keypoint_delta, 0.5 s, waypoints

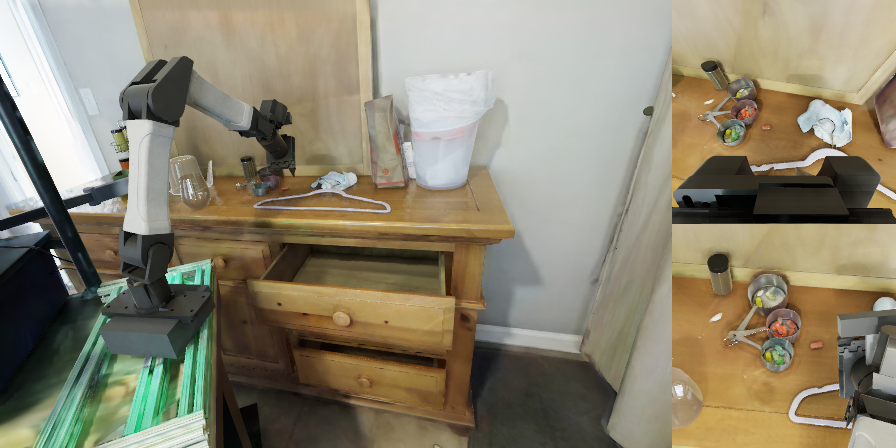R -180 295 982, 8 60 80, 100 -3 -8, 33. Camera 385, -4 44 90, 100 10 0

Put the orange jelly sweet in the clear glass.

R473496605493530471493532473
